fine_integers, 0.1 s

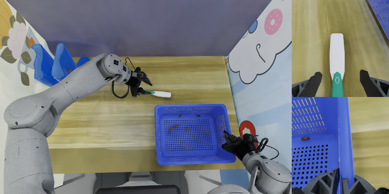R 227 -399 81, 67 13 -73, -1 -98 -19, 2. L 455 -57 83, -9 -69 -72, -99 12 0, 49. Camera 142 -8 856, 33 -3 -94, -3 -100 2
22719,-39938,8136,-27724,1192,-10609,236,45478,-5698,8310,16440,-18596,6648,4930

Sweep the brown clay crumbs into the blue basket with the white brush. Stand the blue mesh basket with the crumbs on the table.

22714,-39923,8141,-27720,1200,-10614,0,45622,-5433,9005,16444,-18570,6695,4952
